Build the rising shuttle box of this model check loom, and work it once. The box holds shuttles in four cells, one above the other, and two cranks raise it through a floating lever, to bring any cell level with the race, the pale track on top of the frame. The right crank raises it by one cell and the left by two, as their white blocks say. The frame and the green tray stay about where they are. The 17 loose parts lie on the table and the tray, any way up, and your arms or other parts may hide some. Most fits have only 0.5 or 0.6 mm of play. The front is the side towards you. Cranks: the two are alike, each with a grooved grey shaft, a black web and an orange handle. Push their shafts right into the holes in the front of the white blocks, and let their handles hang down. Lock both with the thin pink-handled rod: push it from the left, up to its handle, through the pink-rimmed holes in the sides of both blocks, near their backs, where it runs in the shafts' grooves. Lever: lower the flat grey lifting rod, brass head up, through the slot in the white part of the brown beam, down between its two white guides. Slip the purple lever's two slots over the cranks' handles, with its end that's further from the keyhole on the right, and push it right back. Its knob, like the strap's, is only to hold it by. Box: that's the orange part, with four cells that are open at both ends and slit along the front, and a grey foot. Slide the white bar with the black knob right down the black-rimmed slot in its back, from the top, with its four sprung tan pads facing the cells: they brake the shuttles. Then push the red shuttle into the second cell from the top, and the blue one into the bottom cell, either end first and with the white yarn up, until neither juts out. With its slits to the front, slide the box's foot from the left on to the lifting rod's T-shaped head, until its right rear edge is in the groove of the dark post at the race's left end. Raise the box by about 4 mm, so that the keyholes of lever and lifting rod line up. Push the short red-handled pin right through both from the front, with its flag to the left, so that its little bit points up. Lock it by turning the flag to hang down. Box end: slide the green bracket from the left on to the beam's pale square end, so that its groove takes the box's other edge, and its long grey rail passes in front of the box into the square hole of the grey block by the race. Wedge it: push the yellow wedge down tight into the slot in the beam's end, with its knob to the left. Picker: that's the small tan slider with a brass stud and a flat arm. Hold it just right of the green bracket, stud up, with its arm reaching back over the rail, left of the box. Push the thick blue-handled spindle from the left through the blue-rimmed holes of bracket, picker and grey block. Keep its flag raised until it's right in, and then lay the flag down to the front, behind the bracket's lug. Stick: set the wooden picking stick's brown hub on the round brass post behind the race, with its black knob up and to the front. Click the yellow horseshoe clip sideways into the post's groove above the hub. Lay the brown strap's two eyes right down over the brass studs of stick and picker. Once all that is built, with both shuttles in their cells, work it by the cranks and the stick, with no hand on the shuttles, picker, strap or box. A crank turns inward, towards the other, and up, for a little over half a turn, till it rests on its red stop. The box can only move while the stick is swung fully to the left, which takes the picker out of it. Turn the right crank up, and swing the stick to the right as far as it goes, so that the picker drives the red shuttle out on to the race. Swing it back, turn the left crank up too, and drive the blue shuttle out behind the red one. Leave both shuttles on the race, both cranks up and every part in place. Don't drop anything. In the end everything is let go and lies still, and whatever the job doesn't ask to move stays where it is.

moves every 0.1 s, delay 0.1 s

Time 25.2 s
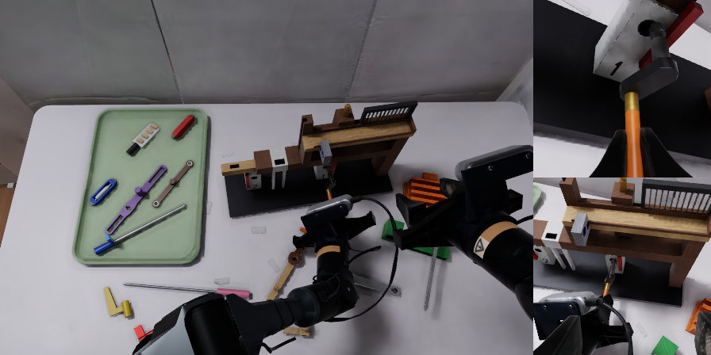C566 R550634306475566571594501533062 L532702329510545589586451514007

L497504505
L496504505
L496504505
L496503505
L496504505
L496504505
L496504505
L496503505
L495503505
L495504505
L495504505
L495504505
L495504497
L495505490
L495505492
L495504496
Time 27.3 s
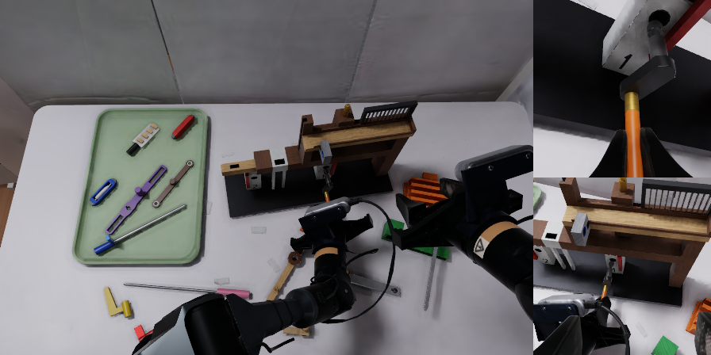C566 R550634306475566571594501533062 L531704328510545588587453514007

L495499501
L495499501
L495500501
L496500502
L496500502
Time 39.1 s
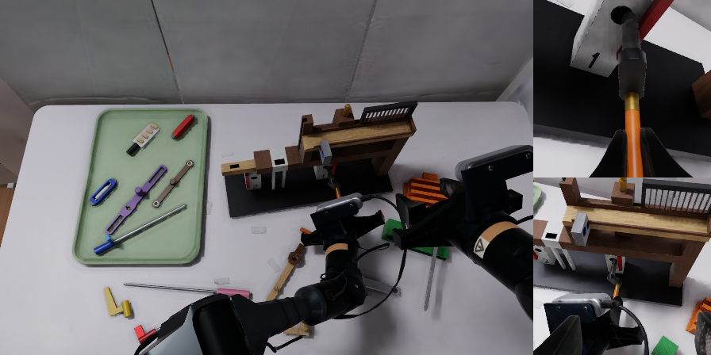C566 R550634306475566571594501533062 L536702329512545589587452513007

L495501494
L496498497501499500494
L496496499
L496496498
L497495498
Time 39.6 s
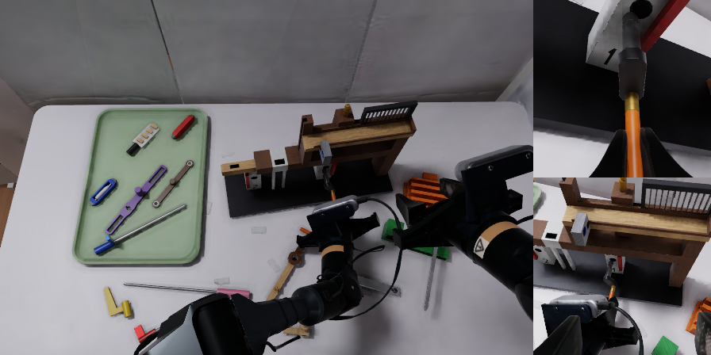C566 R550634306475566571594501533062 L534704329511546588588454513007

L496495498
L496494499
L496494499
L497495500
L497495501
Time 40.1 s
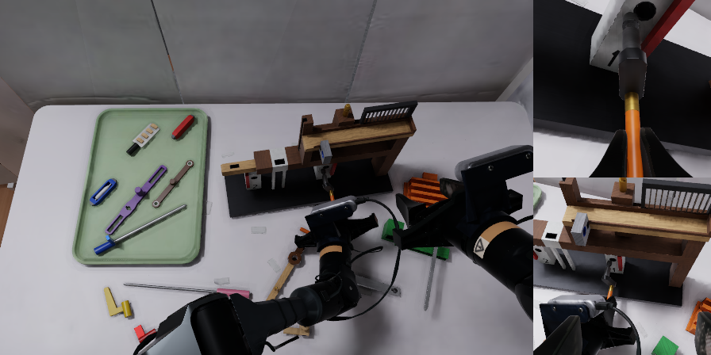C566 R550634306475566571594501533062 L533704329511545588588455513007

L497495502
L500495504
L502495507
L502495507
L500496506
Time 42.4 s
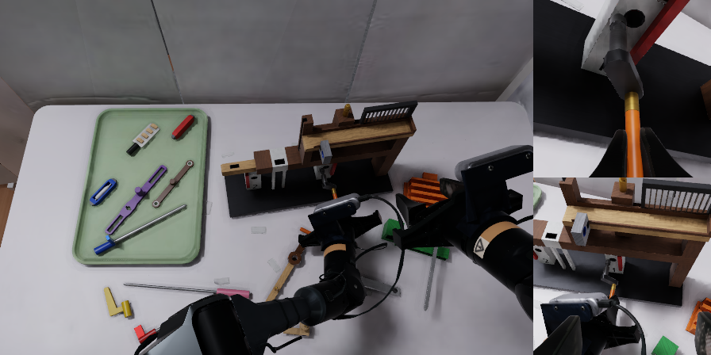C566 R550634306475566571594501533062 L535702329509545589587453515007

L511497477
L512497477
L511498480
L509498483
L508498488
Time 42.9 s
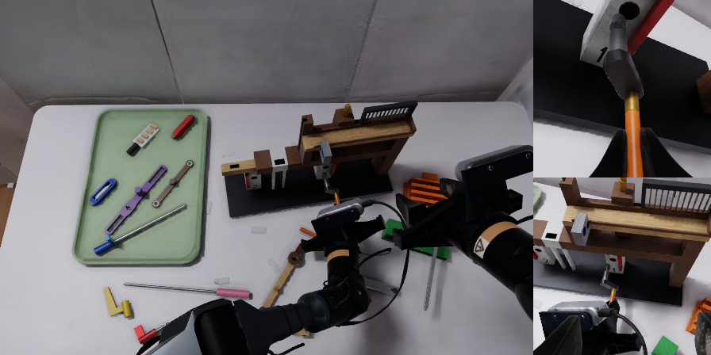C566 R550634306475566571594501533062 L536702327509545589587453515007

L507498491
L507499492
L506500491
L506501489
L506501488
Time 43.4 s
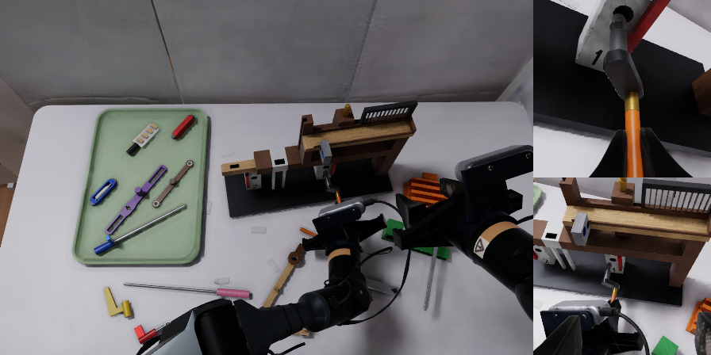C566 R550634306475566571594501533062 L536701327509544589587453515007

L507501488
L507501488
L507501488
L507501488
L507501487
L507501488
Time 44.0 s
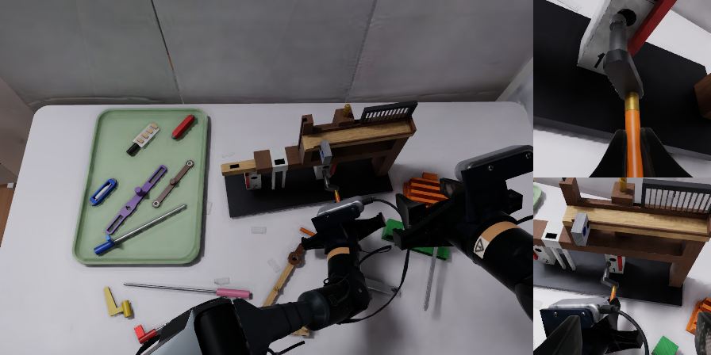C566 R550634306475566571594501533062 L536701327509544589587453515007

L505501490
L503501493
L502501494
L502501494
L502501494
L502501494
L502501494
L501501495
L500500497
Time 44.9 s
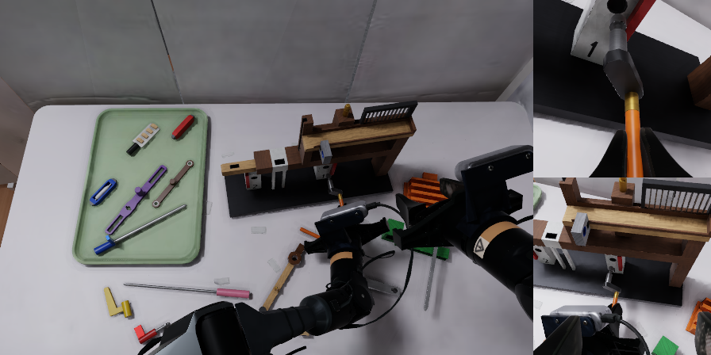C566 R550634306475566571594501533062 L538701325510545589587453513007

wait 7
L500500503
L499500505
L499500509
L498500512
L500500510
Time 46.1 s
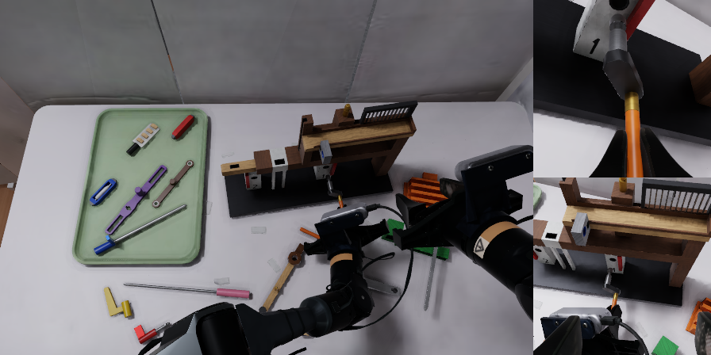C566 R550634306475566571594501533062 L537701325510545589588454514007

L502499507
L503500505
L504500503
L505500502
L505500502
L505500502
L505500502
L505500502
L505500502
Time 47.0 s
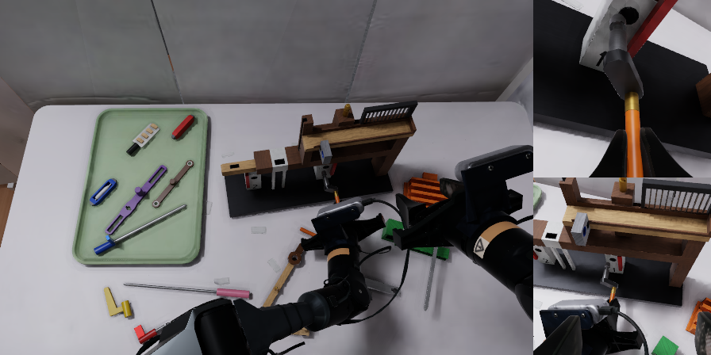C566 R550634306475566571594501533062 L536701327508545589587453515007

L504500502
L502500502
hold
hold
hold
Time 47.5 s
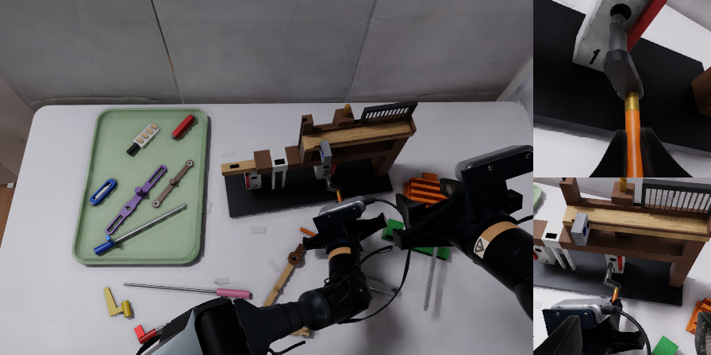C566 R550634306475566571594501533062 L537701328510545589587453514007

hold
L501500503
L502500505
L502500504
L501500502
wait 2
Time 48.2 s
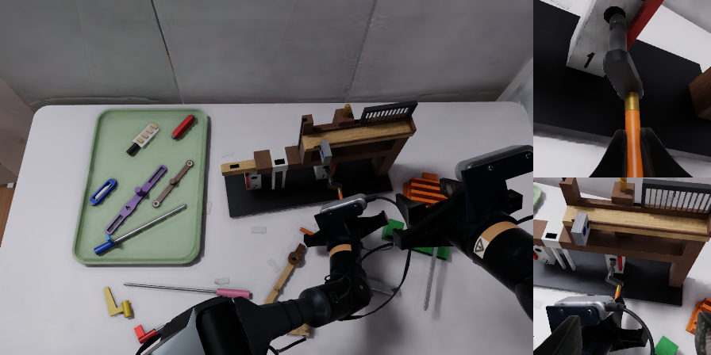C566 R550634306475566571594501533062 L537701329510544589587453514007

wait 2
L499501502
L498502504
L498502507
L498501508
L498500506
L498500505
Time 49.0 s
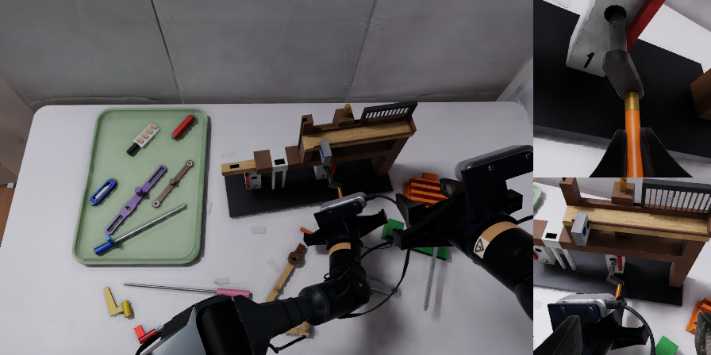C566 R550634306475566571594501533062 L537702330511545589587453513007

L498499505
L498499505
L497499505
L497499505
L497499505
L497499505
L497499505
L497499505
L497499505
L497499505
L497499504
L496498498
L496498492501498500494
L495498493
L495497495
L495495496
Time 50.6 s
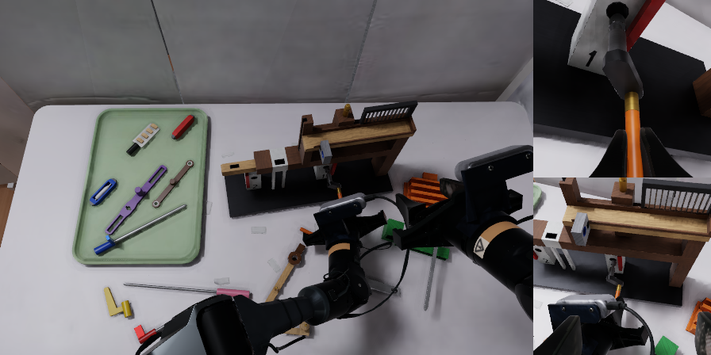C566 R550634306475566571594501533062 L537702330510545589588454513007

L494494497
L494494498
L495494499
L495494499
L494494499
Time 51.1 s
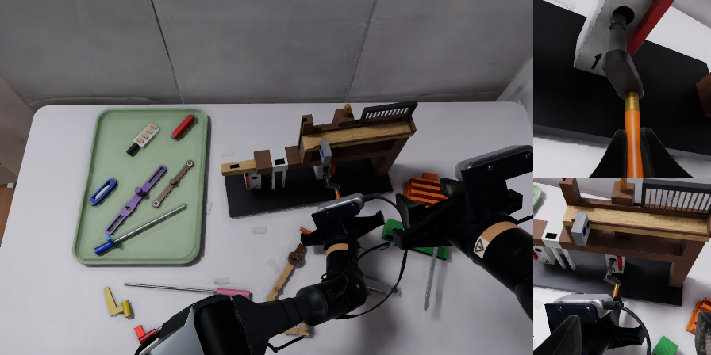C566 R550634306475566571594501533062 L536702329510545589588455513007

L494493500
L494494500
L495494501
L495494503
L497495505
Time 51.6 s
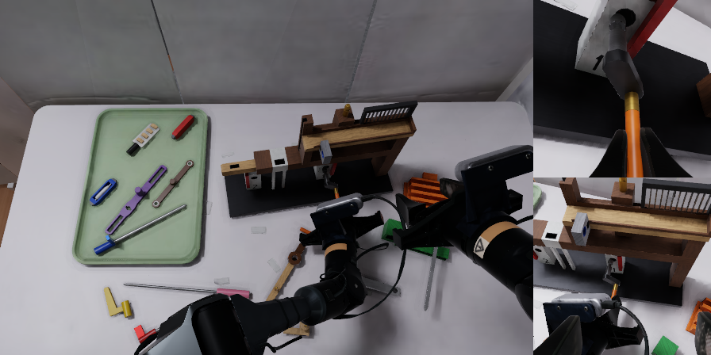C566 R550634306475566571594501533062 L536702329511545589588455513007

L500497508
L500497508
L498498507
L495499507
L494498506
L494498506
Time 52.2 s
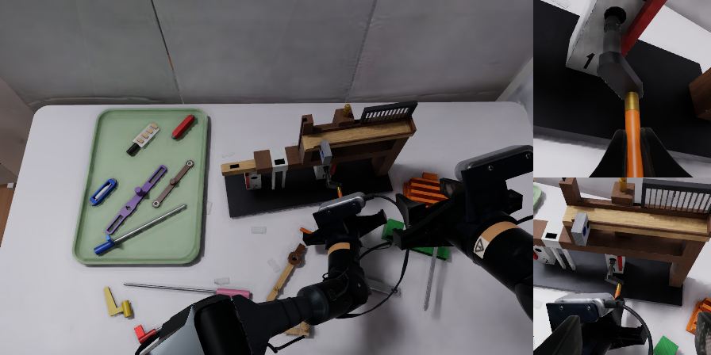C566 R550634306475566571594501533062 L537701330511545589587453513007

L494498506
L494498506
L494498506
L494498506
L494498506
L495498506
L495498506
L495498506
L495499505
L496498495
L498498486
L497498488
L498497490
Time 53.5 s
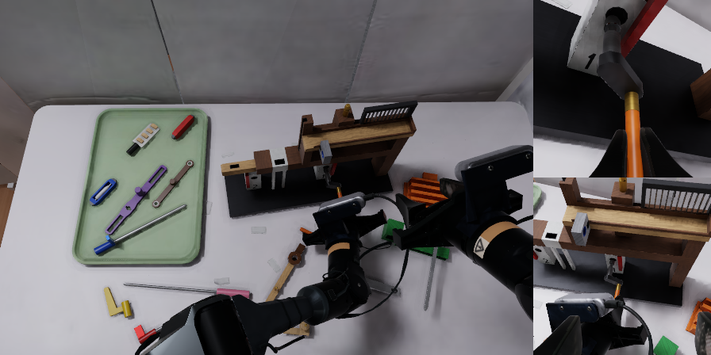C566 R550634306475566571594501533062 L537702330510545589587453513007

L500495491
L500494493
L499494493
L499493494
L499494494
L499494494
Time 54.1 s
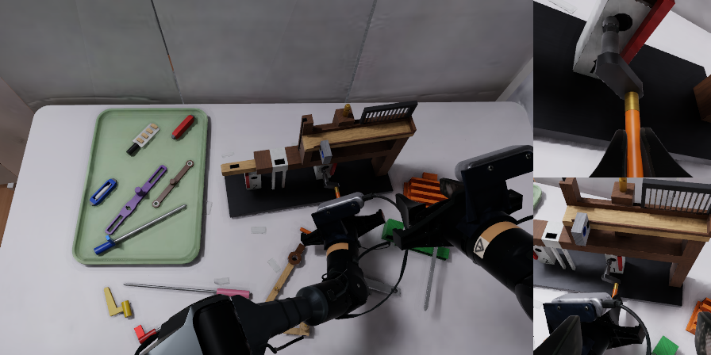C566 R550634306475566571594501533062 L536701329510545589588454514007

L498494495
L498494495
L499495497
L499495499
L500498502
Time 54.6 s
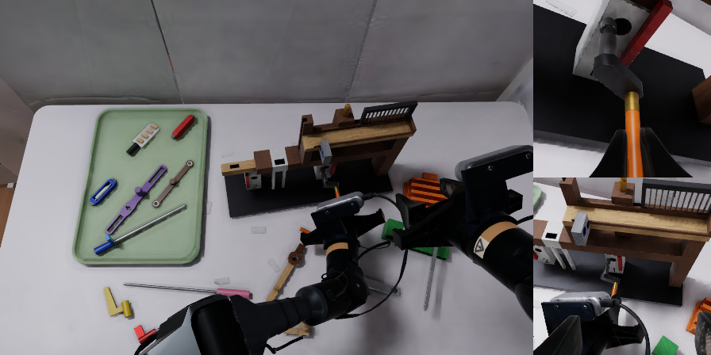C566 R550634306475566571594501533062 L536700329510545589588454514007

L501501506
L501501505
L500500505
L499500505
L499500504
L498500504
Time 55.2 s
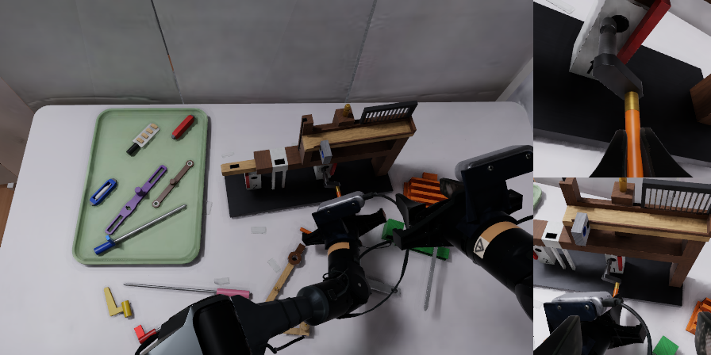C566 R550634306475566571594501533062 L536700330510545589587453514007

L498500504
L498500504
L498500504
L498500504
L498500504
L498499504
L498499504
L498500504
L499499500
L501499495
L503499490
L504499486
L505498485
L506498482
L508499479
L509499479
L511500477
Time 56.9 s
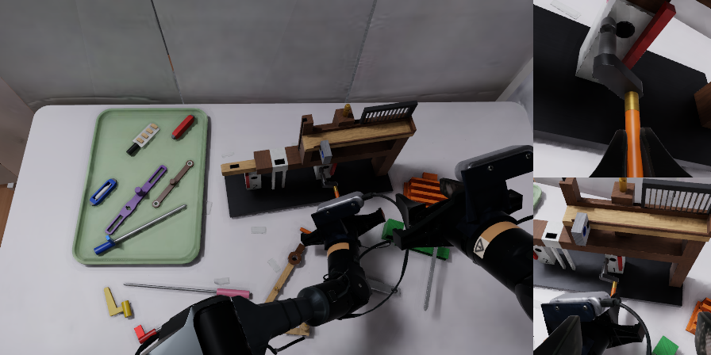C566 R550634306475566571594501533062 L535700329507544590587453516007

L512500478
L511501479
L510501484
L509501488
L508501489
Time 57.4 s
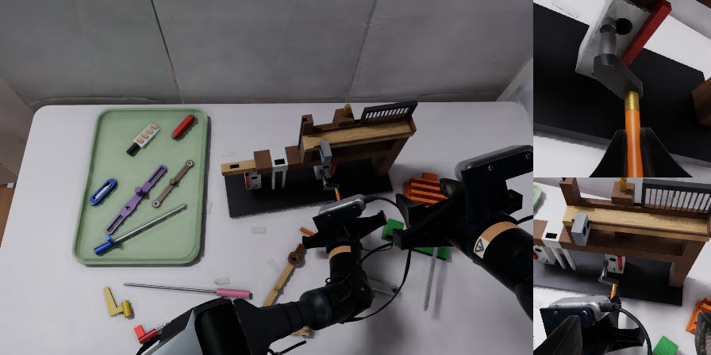C566 R550634306475566571594501533062 L536699328507543590587453516007

L508502488
L509503486
L510503485
L509503485
L509503485
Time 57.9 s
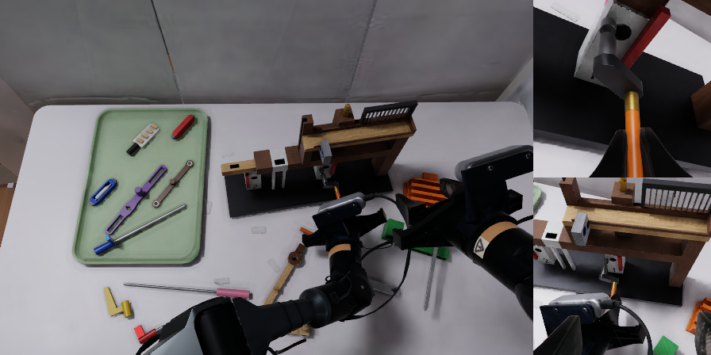C566 R550634306475566571594501533062 L536699329507543590587453516007

L509503485
L509503485
L509503485
L509503485
L509503486
L507503489
L503503493
L501503496
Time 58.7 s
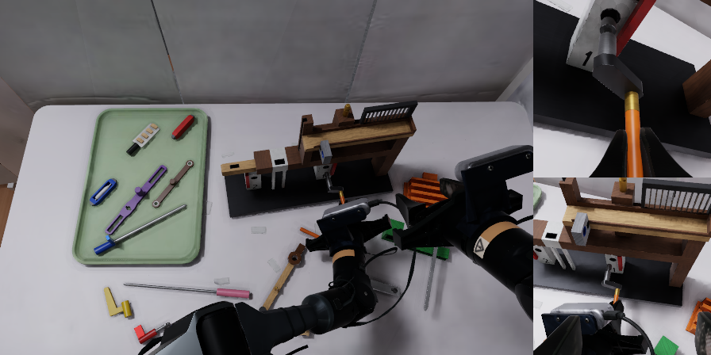C566 R550634306475566571594501533062 L538699326509543590587453514007

L500503497
L500503497
L500503497
L500503497
L500502497
L500502497
L501502498
L501501498
L501501498
hold
L501501498
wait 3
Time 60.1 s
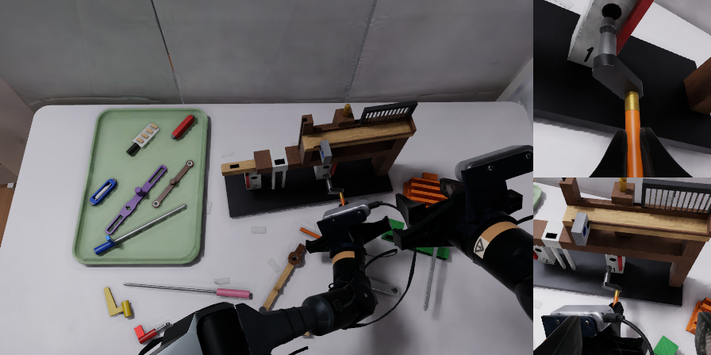C566 R550634306475566571594501533062 L538700326509544589587454514007

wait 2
L501501501499501500494
L502501502498501500494
L502501504498502500494
L500500508
L500498508
L500497507
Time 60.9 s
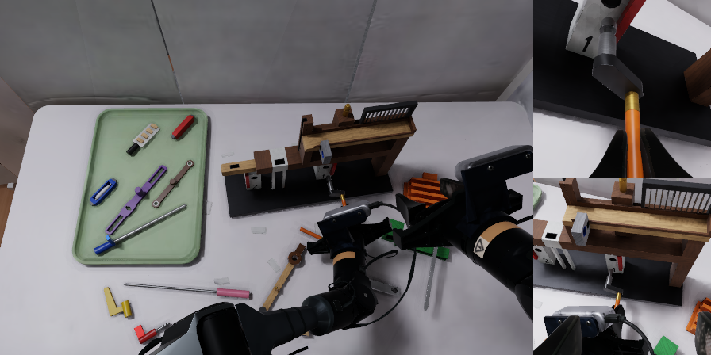C566 R550634306475566571594501533062 L539701325510546588587453514007

L500496505
L500496505
L501496504
L501496503
L501496503
L501496504
L501496504
L501496503
L501496503
L501496504
L501496504
L501495505500502500494
L501493507
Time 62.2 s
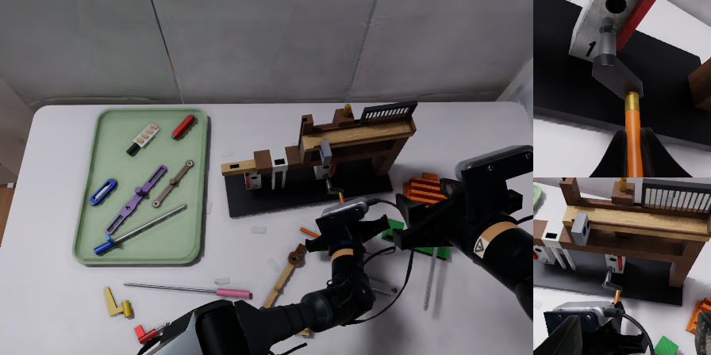C566 R550634306475566571594501533062 L538701326510546588587453515007

L501493506
L501493505
L500494503
L500496502
L500496502
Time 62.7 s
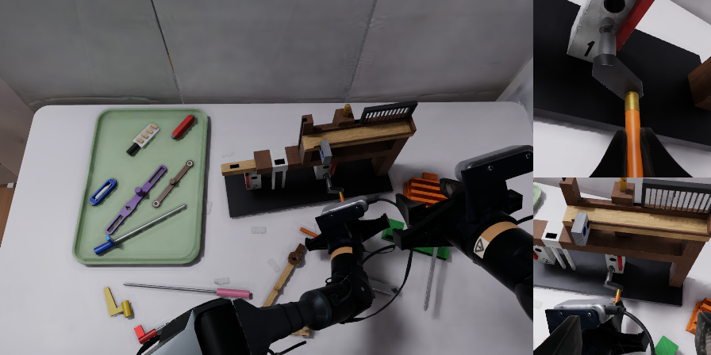C566 R550634306475566571594501533062 L538701327511547588587453515007

L501495502
L501494502
L501494503
L502494503
L502493503
L502493503
L502493503
L502493503
L502493503
L502494502
L501495502
L500497502
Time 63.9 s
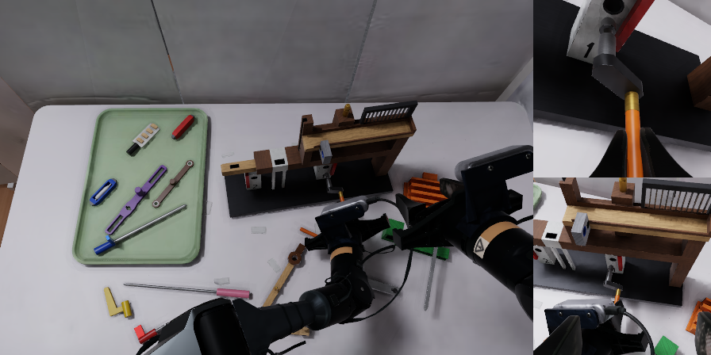C566 R550634306475566571594501533062 L538701327511547588587453514007

L500498502
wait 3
L500498503
L500497504
L500497503
L501497502
L501497501
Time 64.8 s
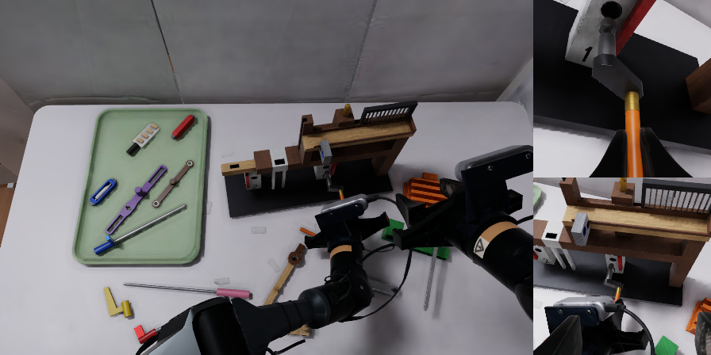C566 R550634306475566571594501533062 L538700328511547588587453514007

L501498501
L502498501
L502498501
L501498501
hold
hold
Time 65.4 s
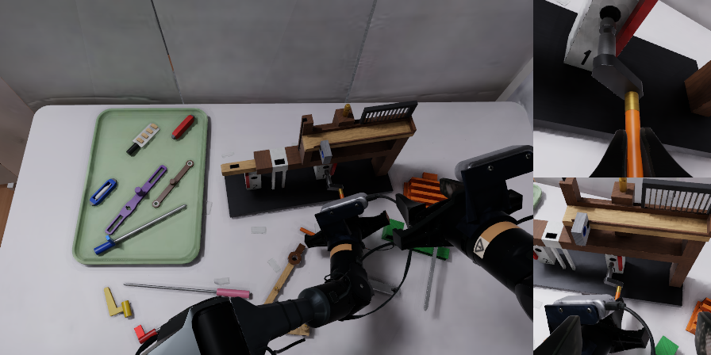C566 R550634306475566571594501533062 L538700328511547588587453514007

L501498502
L501498504
L501498503
L501499502
hold
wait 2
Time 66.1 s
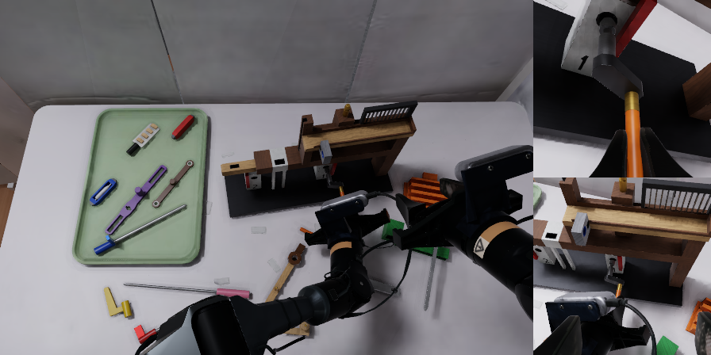C566 R550634306475566571594501533062 L538699329511546588587453513007

hold
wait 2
L500503492
L501504485
L501504485
L500503489
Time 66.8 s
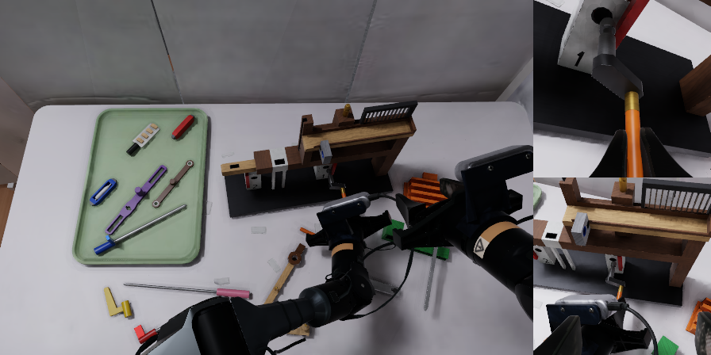C566 R550634306475566571594501533062 L539700327512546588588453512007

L497501498
L494500505500497500494
L493500508500497500494
L494499510
L495500508
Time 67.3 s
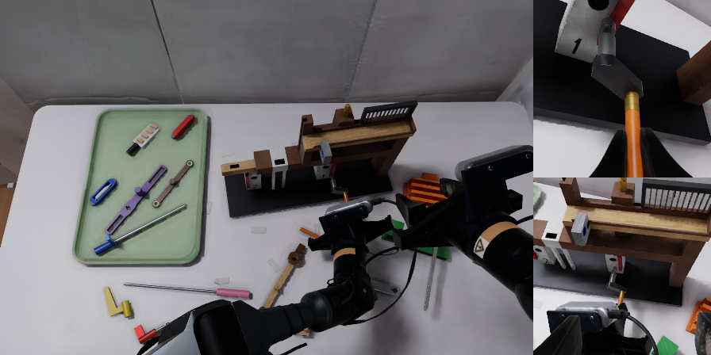C566 R550634306475566571594501533062 L540700326513547587587453512007

L496501504
L497503502
L499503500
L499503499
L499503499
L499503499
L499503499
L499503499
L499503499
L499503499
L499503499
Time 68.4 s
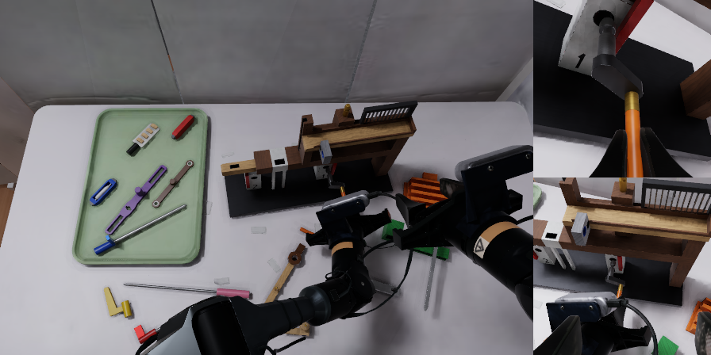C566 R550634306475566571594501533062 L538699329511547588587453514007

L499501499
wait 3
L499500502
L498500504
L498499505
L498499507
L498499508
L499500509
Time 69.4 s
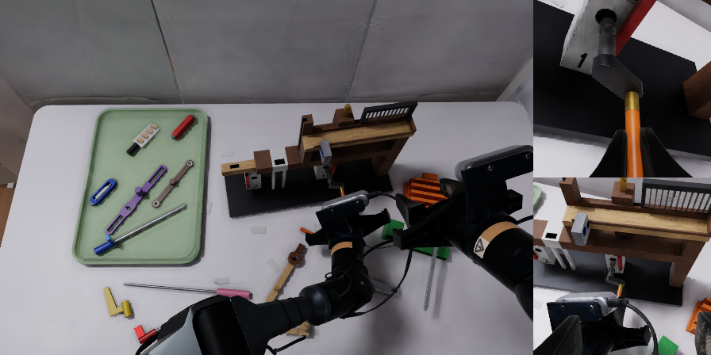C566 R550634306475566571594501533062 L538700329511547588587453514007

L499501507
L500501504
L500500503
L500500502
L500500502
L500500502
L500500502
L500500502
hold
L499500504501500500508
L498499507
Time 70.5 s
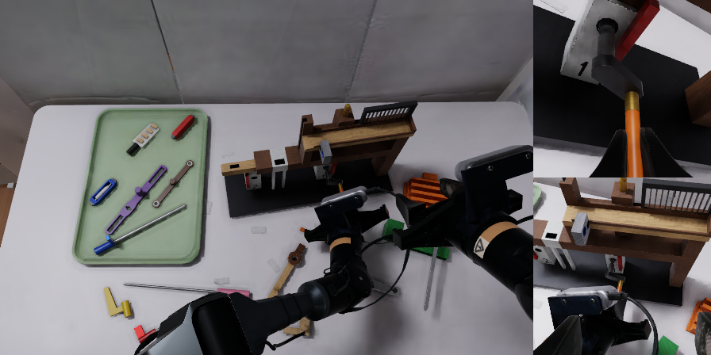C566 R550634306475566571594501533062 L538700331511547588587453514007

L498499510
L498499512
L498499513
L498499513
L497499512
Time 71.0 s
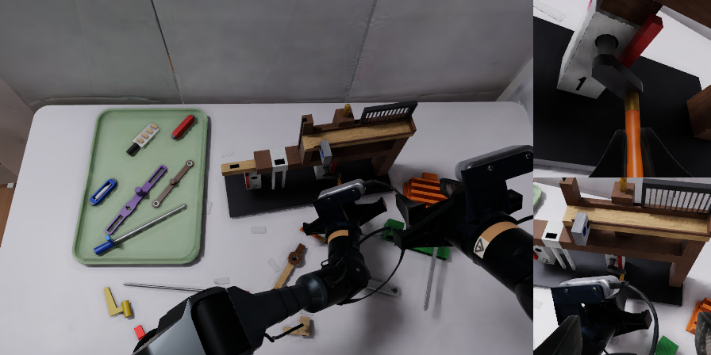C566 R550634306475566571594501533062 L537700335511546588587453514007

L497500511500499500500
L497500510
L497500511
L496500510
L495500510
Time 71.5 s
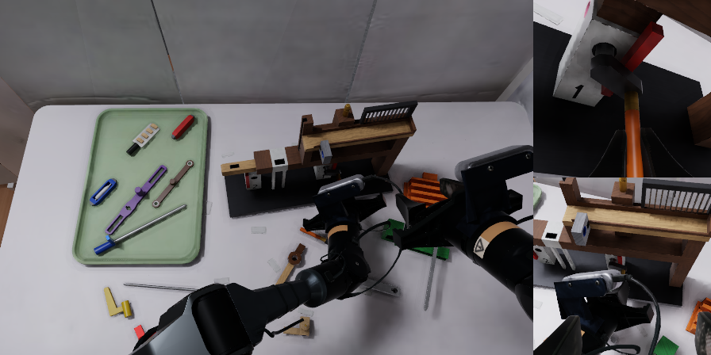C566 R550634306475566571594501533062 L537700336511547588587452514007

L497499508
L498498506501500501500
L498498507
L498499506
L498499506
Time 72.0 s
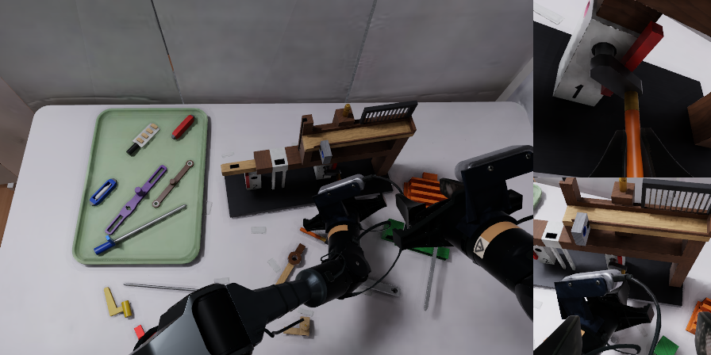C566 R550634306475566571594501533062 L537700336511547588587453515007

L498499507
L498498507
L498499507
L498499506
L498498506
L498499507
L498499507
L498498506
L498498507
L498499507
L498498507
L498497507
L498498508
L498499509
L496499509
L494499509
L494495509501500499500
L494491510
L495490511
L496489511
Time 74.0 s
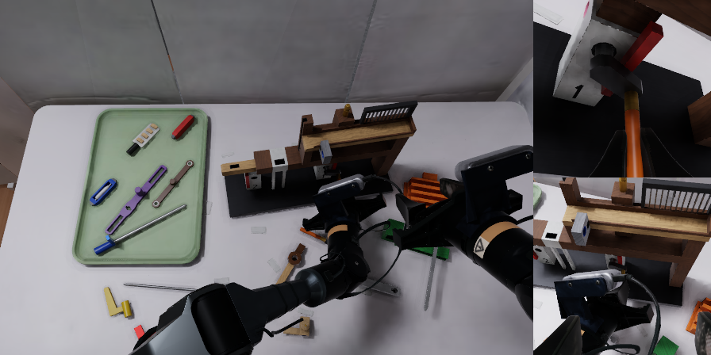C566 R550634306475566571594501533062 L537700336512547587587453514007

L496494511
L496498510501498500500
L496498510
L495499510
L495500510
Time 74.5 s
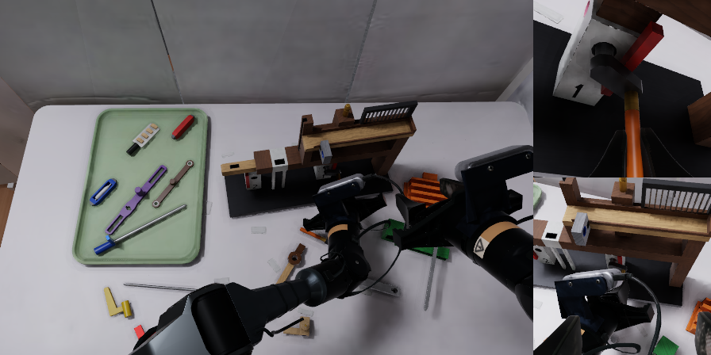C566 R550634306475566571594501533062 L537700336511548587587452515007

L494501509
L493502507501499501500
L493502507
L493502507
L496500507
L499498506502500501500
L498498506
L498499506
L498499506
L498499506
L498498506
L498498506
L498499506
L498498506
L498498506
L498499506
L498498506
L498498506
